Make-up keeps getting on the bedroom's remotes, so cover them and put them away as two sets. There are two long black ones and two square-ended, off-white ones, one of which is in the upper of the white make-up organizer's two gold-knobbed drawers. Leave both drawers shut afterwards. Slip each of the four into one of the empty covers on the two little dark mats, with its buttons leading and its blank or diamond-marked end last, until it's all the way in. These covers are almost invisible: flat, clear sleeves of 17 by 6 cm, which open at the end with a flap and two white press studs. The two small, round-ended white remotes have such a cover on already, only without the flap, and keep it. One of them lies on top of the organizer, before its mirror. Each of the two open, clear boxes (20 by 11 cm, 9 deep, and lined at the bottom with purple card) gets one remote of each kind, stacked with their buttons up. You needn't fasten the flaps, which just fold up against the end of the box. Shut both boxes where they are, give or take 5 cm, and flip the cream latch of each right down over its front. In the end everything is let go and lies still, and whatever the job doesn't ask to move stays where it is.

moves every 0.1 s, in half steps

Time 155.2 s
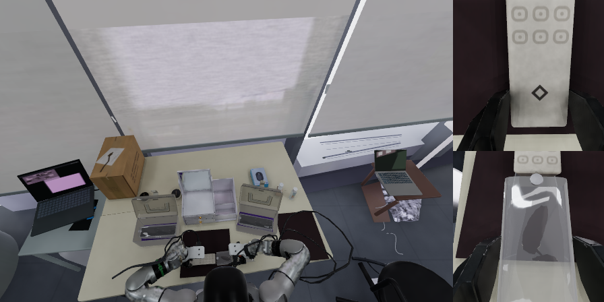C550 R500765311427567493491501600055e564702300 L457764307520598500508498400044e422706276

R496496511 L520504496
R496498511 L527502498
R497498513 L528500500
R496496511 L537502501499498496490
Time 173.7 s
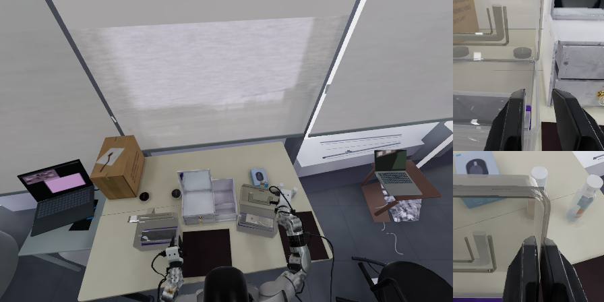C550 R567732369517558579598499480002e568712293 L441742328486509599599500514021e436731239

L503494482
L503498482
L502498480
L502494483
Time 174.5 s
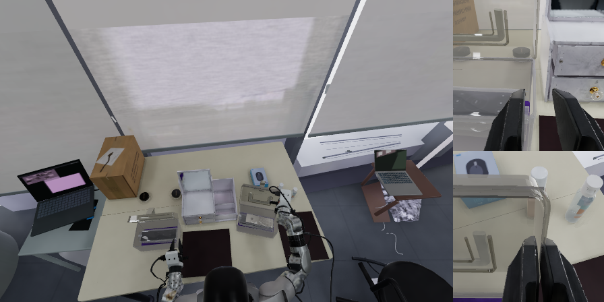C550 R567732369517558579598499480002e568712293 L442740324487509599599500514021e436729235

hold
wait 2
R500500500500500500511 L498488507493500498500
R500500500500500500511 L497476515487502497500
R500502500500500500508 L499462527478504495500
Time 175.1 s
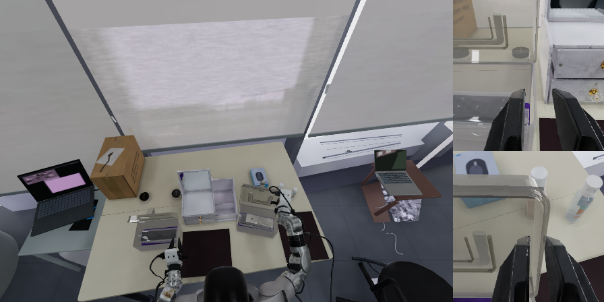C550 R567732369517558579598499480011e567712293 L441737326488513598599501512021e433727238

L497452534475504495500
R500502500484500503500 L498448541469504494500
R500502500470500507500 L495454541466502494500
R499508496456500510500 L493472548466502494500
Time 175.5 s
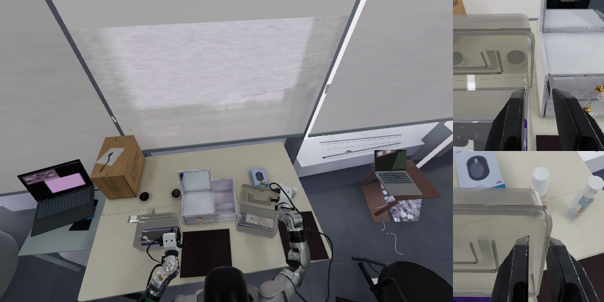C550 R567730370516565574598500480012e566708296 L442727334492527596600501508021e424720251

R502520490454500510500 L487492550469498494500
R501524489465500505500 L485506536478496495500
R504526489470500504500 L487522529483496496500
R501518492474500503500 L489522527490498498500
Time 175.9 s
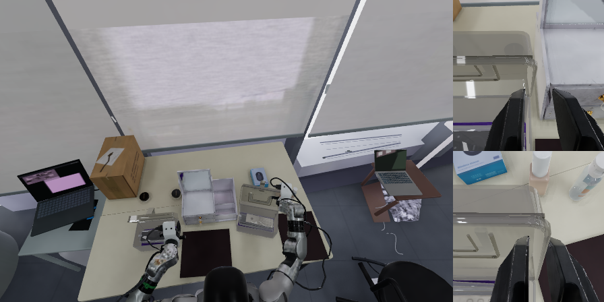C550 R566731369511579561598502480012e561699302 L441727340493538592600500508021e421716261

R501510494476500502500 L488514533
R504516492479500499500 L489514527
R506516492480500498500 L489510525497496500500
R506512495487500497500 L490504516
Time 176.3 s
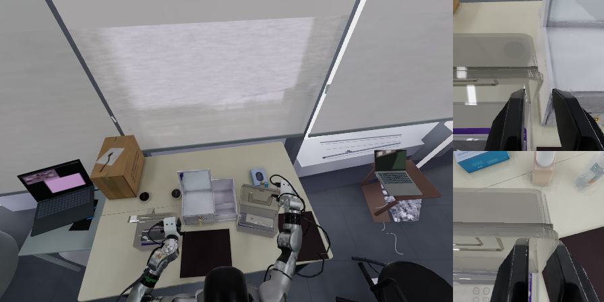C550 R566732369508585553598503480012e556692306 L440729345492540591600500509021e422717265

R509510495492502496495 L492502515
R506506498496500495495 L492502515
R502500499499500496494 L493498519
R500498500499500496495 L491500520
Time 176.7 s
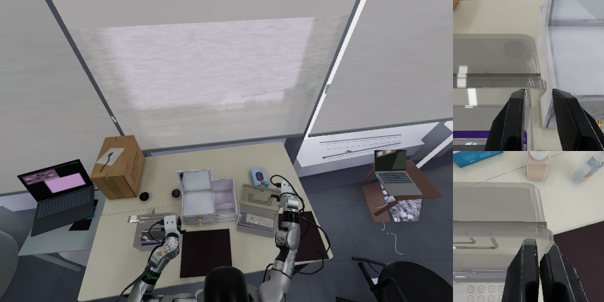C550 R567733368510586550598500479002e554691307 L440731347492541591600500509021e423717267

R498496501 L492498515
L492496509501498502494
R497498503 L492492506503498500494
R497498503501498502504 L495490507503498500489
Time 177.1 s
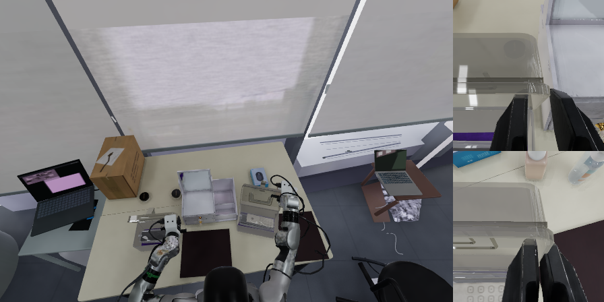C550 R567733368511586550598500479002e554691307 L440732347492541591600500509014e423718268

R497498503 L495490507503498500490
R496498501 L494490505503498500493
L495492504502500499495
L500494503
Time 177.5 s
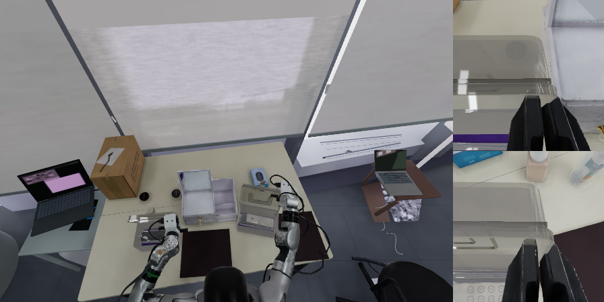C550 R567733368511586550598499480002e554691307 L439731348491541591600500510002e423718268

L500494503
L500494503
L498494501
L498496501503500500504
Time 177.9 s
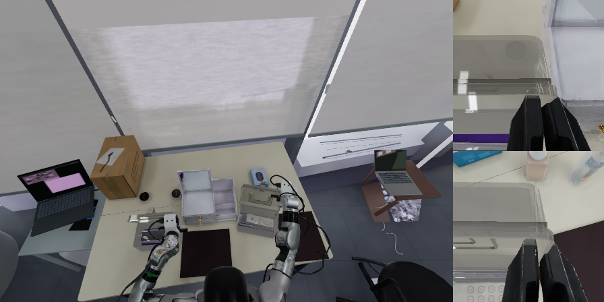C550 R567733368511586550598500480002e554691307 L439731348491542591600500509002e423717268

L498496501
L498496501
L498496501
L498496501
hold
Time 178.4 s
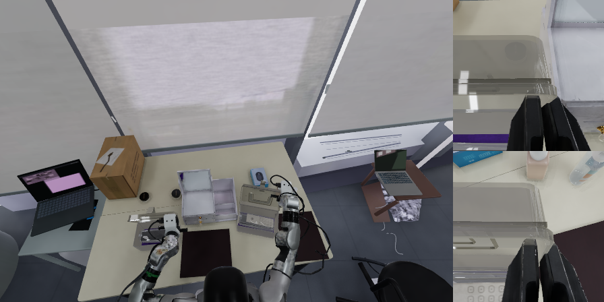C550 R567733368511586550598500480002e554691307 L439731348492541591600500509002e423717268

hold
hold
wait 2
R499496498510500497500 L500500497506500501500
R499492496519498495500 L501502494514500501500
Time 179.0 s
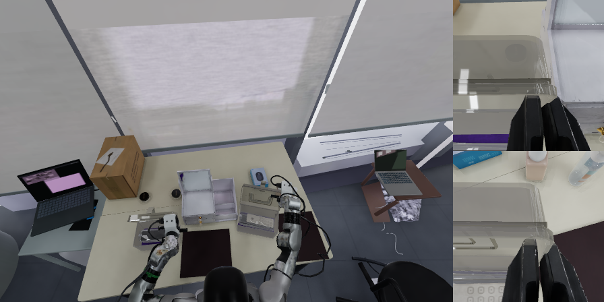C550 R567733368511584553598500479002e557694305 L439731348492539592600500509002e423718267

R492484494533496493500 L502502490525500502500
R490484491538496492500 L501500489534500503500
R491482489545496491500 L503500487539500504500
R490484488545496491500 L501502489539500504500
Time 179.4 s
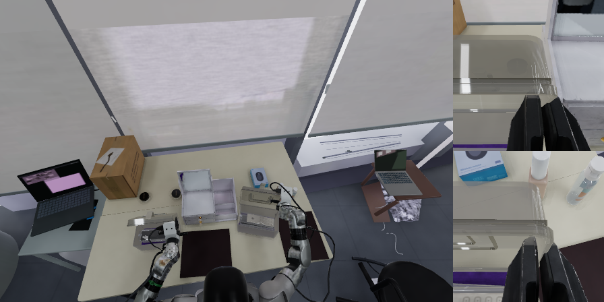C550 R567731367513569571598500482002e567707295 L439732346490520597599499510002e426724260

R491484486545496491500 L504506489538502505500
R491486486545496491500 L505508488538502505500
R493490488546496493500 L508510488536502506500
R495490488546496493500 L508510488536502506500
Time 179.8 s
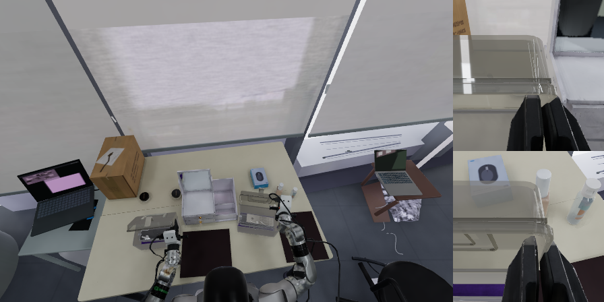C550 R565730364513548587599500485002e571716284 L438733344488498599599498512002e431731255

R497494487546496493500 L509508492525504505500
R498496486546496493500 L511504494513504503500
R500498484546498493500 L510502497501504502518
R502500483546498493500 L513504497500504500518
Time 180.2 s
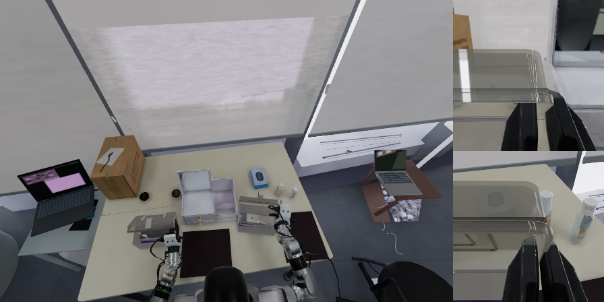C550 R564730362512523597599500488002e571724275 L438732344489487599599500511012e433734254

R502504483546498493500 L509512498496504498513
R503506482546496493500 L509516498495504497500
R506508482545498491500 L508520488490502498500
R507510481545498491500 L506522479487502497500
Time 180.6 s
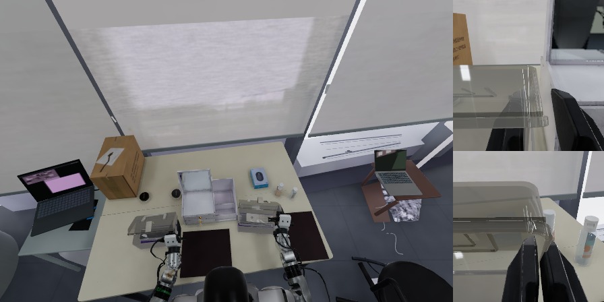C550 R563731360508496600600502492002e566731269 L439733343491489599600500509019e433733253

R507510486530500493500 L507520465483502498500
R507506489515502493500 L507516458482500497500
R506506492503504495519 L505518456485500497500
R508504494500504497519 L505522459486500496500
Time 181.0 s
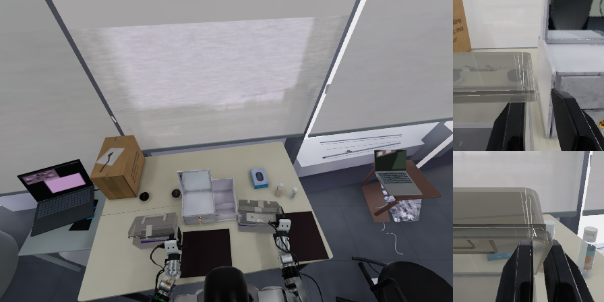C550 R563730359507485599600500493013e563734268 L440737336491500600600500509019e431730247

R506508495499504498513 L504526461487500497500
R506510495 L505524459489500499500
R504514486493502498500 L505516456490500498500
R503516479489502499500 L507508455492500499500
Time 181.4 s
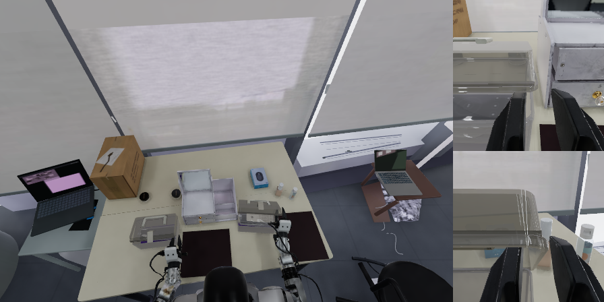C550 R564732358508487599600499491020e564733267 L441742328491508599600499509019e431727240

R498518470486500502500 L506498454
R496516464484500503500 L506492454497500500500
R497516459483500504500 L504490471
R495516460484500503500 L504492486
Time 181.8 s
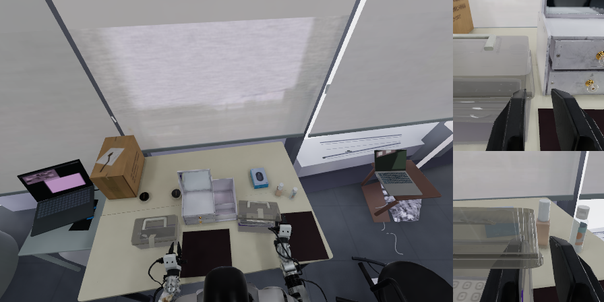C550 R564735351509497600600498491020e566732261 L441741322491510599600499509019e432723235

R495518463487500503500 L502498496
R495522463488500502500 L502502496
R496524461488500502500 L500504497
R496524461488500502500 L499504496
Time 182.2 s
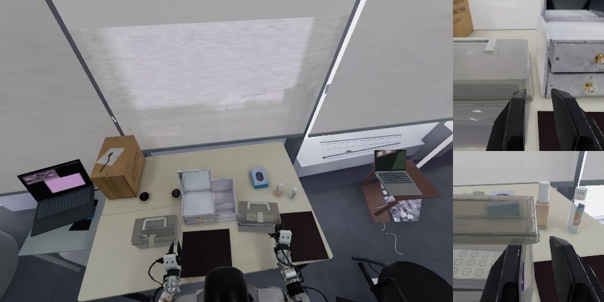C550 R563740344509504600600498491020e567730255 L441740322491509599600499509019e432723235

R497514474491500502500 L500504497
R495506475494500502500
R497504474
R498504470496500501500
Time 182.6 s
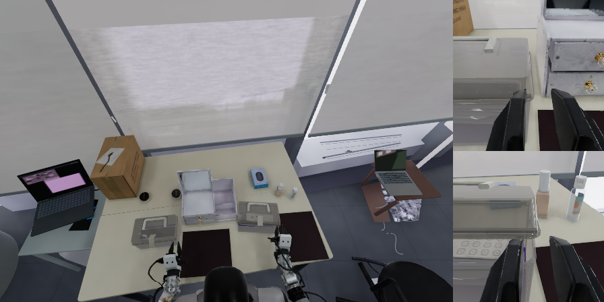C550 R562741340509508599600499491020e567728250 L441740321491509599600499509019e432723234

R501498476
R499496480497500500500
R499496480
R499496480e495496478
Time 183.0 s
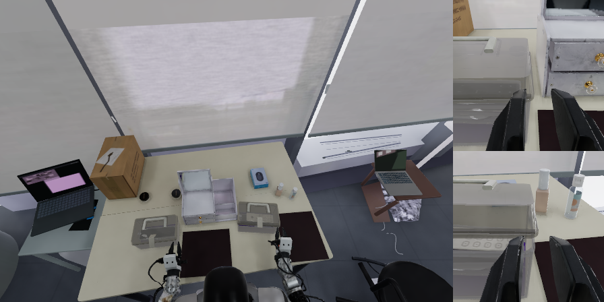C550 R562740336509509599600498492020e568727247 L441740321491509599600499509019e432723234

R499498480e492498478
R500500484
R499502490
R501504494
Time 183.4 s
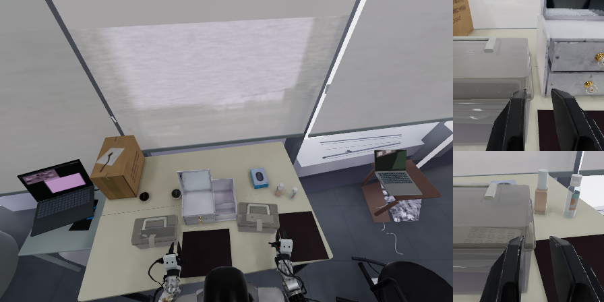C550 R562740335509509599600499491020e567727245 L441740321491509599600499509019e432723234

R501504494
R501504494
R501504494
R500504497
hold
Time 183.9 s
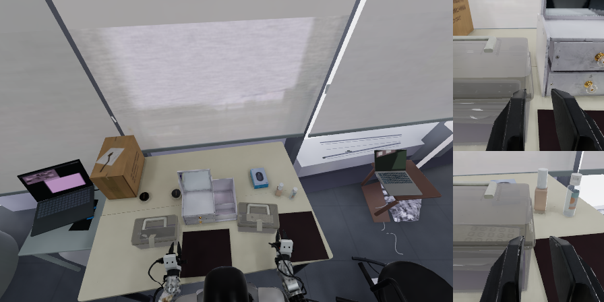C550 R562740334509509599600499491020e567726245 L441740321491509599600499509019e431722234

hold
R497480487498500501500 L501482486
R494458474498498501500 L502466475
R471434493493486501496 L488434489493504501494
R450424521488476502500 L476410512489506499494
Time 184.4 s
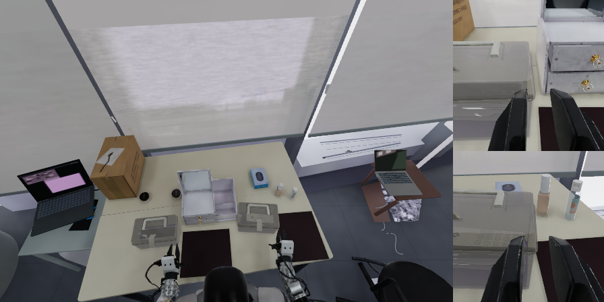C550 R559733332504512599600497496018e570721244 L441735318493514599600501507016e429715233

R435450544483468501494 L461426540480508498492
R435482547480466501500 L447452555477506498495
R458506535483476501500 L453474547483504498500
R466512528480476498500 L440484531477500498500
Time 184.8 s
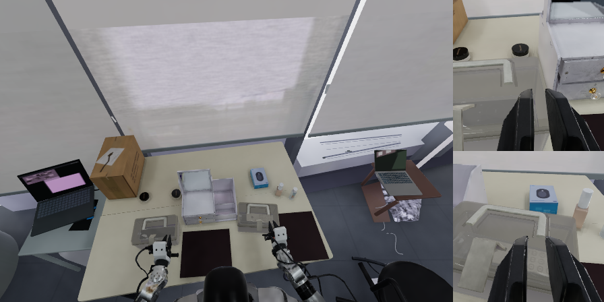C550 R549727340485520597599497516014e576716255 L434728325498528596600501502010e423702239

R465510529477470498500 L434488524473502499500
R459498532476464496495 L422484500467502498495
R464498525473464496495 L418474477469500497495
R480502514480478498500 L440474477480498498495
